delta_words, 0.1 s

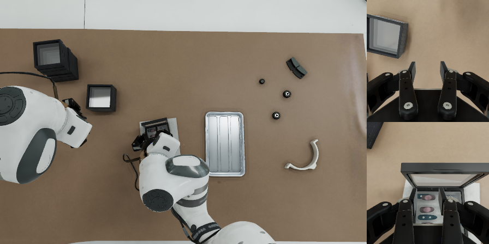R -90 839 95, -15 81 57, 97 1 24, 34. L -291 735 99, -1 100 3, 23 4 -97, 44. Camera 886, 3 99 15, 100 -3 0

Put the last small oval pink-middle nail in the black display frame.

R right 1 down 3 away 1 tipaway 0 close 1 L down 1 away 1 tipaway 0 close 1
